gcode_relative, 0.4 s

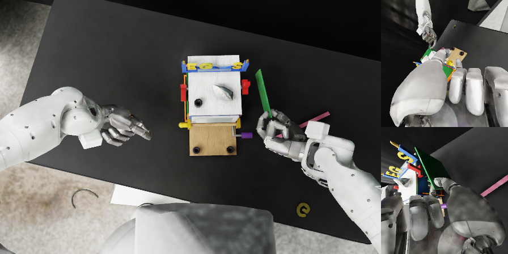R 470 -128 133, 85 45 -27, 49 -87 9, 2, tips -38 -89 191, -38 -96 190, -24 -78 96, -5 -82 91, 16 -87 80. L 319 186 151, -33 -93 -18, 13 14 -98, 26, tips -45 77 196, -44 111 196, -25 77 99, -5 79 94, 14 83 85. Camera 245 48 1012, 15 4 -99, 24 -97 0

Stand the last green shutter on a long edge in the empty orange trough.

T1 G91 G1 X9.6 Y15.7 Z-5.6 A19.7 B17.1 C-4.1 S0.0
T2 G91 G1 X0.0 Y0.0 Z0.0 A0.0 B0.0 C0.0 S28.0
